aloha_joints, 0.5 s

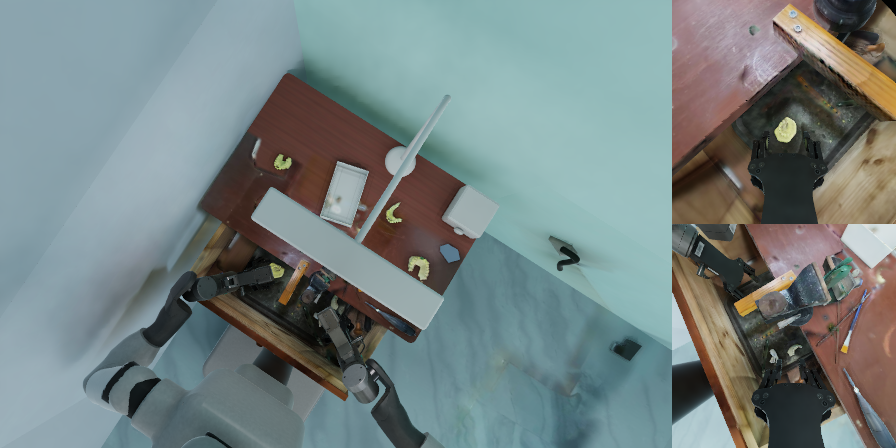R joints 72 59 -100 -134 82 47 -20, 277 -59 32, 23 44 -87, 89 -45 0, 31. L joints 35 23 -1 -124 16 41 -46, 273 176 -82, 41 -41 -82, -71 -70 -1, 62. Camera 450 41 1199, 5 3 -100, 54 -84 0
[0.614, 0.408, -0.024, -2.171, 0.274, 0.712, -0.809, 0.86, 1.250, 1.031, -1.737, -2.330, 1.429, 0.823, -0.353, 0.43]

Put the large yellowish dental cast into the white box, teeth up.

[0.614, 0.408, -0.024, -2.171, 0.274, 0.712, -0.809, 0.85, 1.278, 0.962, -1.635, -2.193, 1.683, 0.835, -0.555, 0.41]
